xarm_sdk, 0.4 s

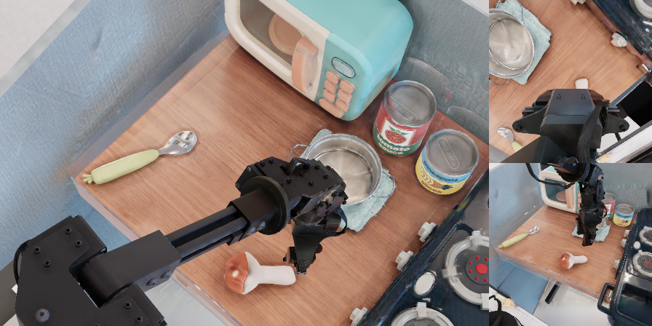R 298 -33 82, 0 4 -100, -74 -67 -2, 43. Camera 50 -174 864, 32 28 -90, 66 -75 0
arm.set_servo_cartesian([297.8, -33.3, 82.4, -178.7, 1.7, -47.9])
arm.set_gripper_position(649)

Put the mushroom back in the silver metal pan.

arm.set_servo_cartesian([274.8, -31.8, 81.0, -179.6, 1.1, -47.8])
arm.set_gripper_position(673)
